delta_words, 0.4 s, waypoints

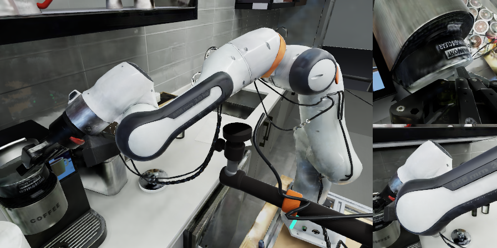R -362 331 374, -77 57 -28, -4 -48 -87, 0. Camera 851, 0 50 87, 100 0 0

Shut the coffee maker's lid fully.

R right 15 down 15 away 1 tipaway 2 ccw 1
